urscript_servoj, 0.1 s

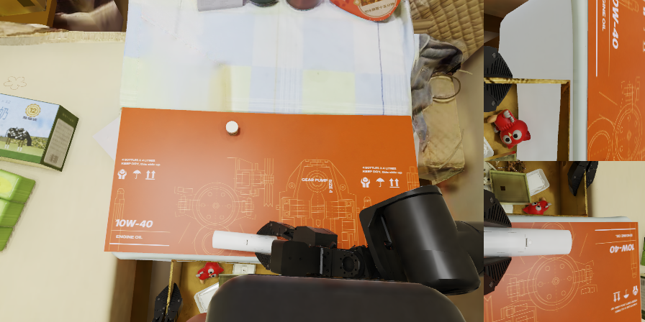R joints -31 -52 62 -158 -69 75 -18, 143 -1 84, 4 54 -84, 100 -6 1, 36. L joints 77 33 -21 -109 11 -28 31, 20 214 -62, 72 -3 -70, -3 -100 1, 4. Camera 155 46 776, 24 1 -97, 3 -100 0
servoj([-0.5336, -0.9046, 1.0800, -2.7635, -1.2048, 1.3107, -0.3172]) # right
rq_move(169) # right
servoj([1.3390, 0.5757, -0.3606, -1.9101, 0.1897, -0.4909, 0.5436]) # left
rq_move(246) # left

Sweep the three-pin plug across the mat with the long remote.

servoj([-0.5425, -0.9460, 1.0669, -2.7556, -1.1883, 1.2745, -0.2794]) # right
rq_move(255) # right
servoj([1.3676, 0.6269, -0.3173, -1.8854, 0.2530, -0.5509, 0.5124]) # left
rq_move(255) # left
